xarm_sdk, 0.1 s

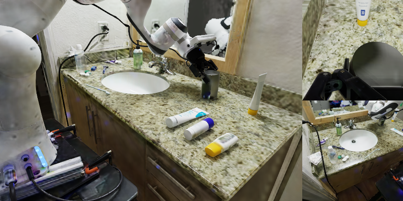R 690 -226 82, -11 -79 -61, -99 14 0, 76. Camera -98 -579 373, 66 61 -43, 68 -73 2
arm.set_servo_cartesian([690.1, -225.8, 81.9, 179.6, -52.6, -97.4])
arm.set_gripper_position(739)

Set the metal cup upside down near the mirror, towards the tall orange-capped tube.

arm.set_servo_cartesian([689.5, -225.3, 80.0, 179.7, -52.2, -97.4])
arm.set_gripper_position(400)
